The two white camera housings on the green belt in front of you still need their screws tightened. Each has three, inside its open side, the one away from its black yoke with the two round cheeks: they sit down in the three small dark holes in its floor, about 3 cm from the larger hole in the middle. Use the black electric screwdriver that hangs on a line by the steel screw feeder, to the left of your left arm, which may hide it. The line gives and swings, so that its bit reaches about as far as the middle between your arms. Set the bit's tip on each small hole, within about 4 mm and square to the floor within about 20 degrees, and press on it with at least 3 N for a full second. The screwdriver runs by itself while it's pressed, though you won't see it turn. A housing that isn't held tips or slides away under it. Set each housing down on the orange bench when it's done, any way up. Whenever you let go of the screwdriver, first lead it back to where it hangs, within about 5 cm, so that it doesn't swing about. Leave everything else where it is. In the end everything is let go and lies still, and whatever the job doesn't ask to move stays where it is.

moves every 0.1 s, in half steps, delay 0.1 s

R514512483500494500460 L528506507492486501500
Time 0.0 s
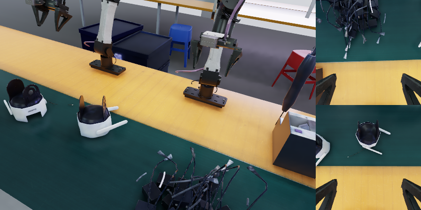C536 R398572465478588458410498543090 L544573393479588457412502547090

R529522467498488500460 L553512513482472502500
R541532454498484500469 L577512519473460506500
R543528450496484500489 L583498516463454507500
R539524447492486501494 L582492508459452506500
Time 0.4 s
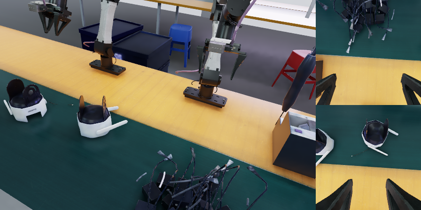C536 R403577460482589457407499536044 L552578397485586452406503535090

R537522447492486503500 L582496502461452506500
R537524445492486503500 L582498500463452505500
R537522445492486503500 L584496502461452504500
R535524443492486501500 L582496506462452502500
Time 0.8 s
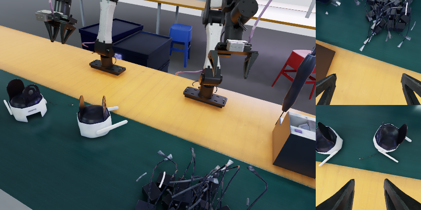C536 R410582452487588454403500526041 L565581401497578437401504510090

R535528443494486501500 L581496510462452500500
R536532441494486501500 L581496514462452498476
R538532441494484501500 L583498516462452496476
R538530441494484501500 L584500522464452495487
